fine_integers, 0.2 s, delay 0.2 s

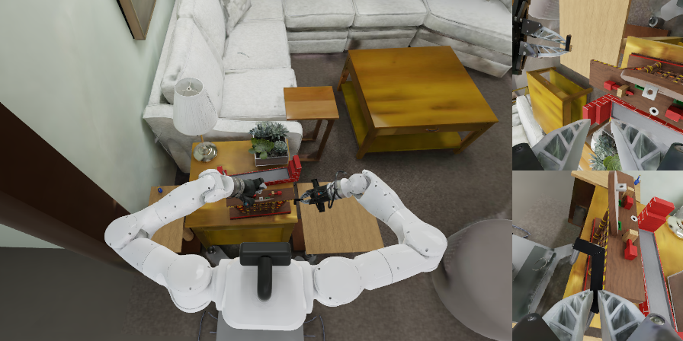R 397 -196 251, 9 68 -73, 94 19 29, 10. L 409 -6 342, 30 -62 -73, -17 72 -68, 20. Camera -98 8 1389, 50 1 -87, 0 -100 -1
39663,-19648,25081,-15543,-21224,-9204,1039,40911,-647,34177,-3958,27009,-10294,2036

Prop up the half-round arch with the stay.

41094,-13906,28074,-16195,-19585,-10213,0,40935,-1980,35293,-1316,26553,-9752,2089
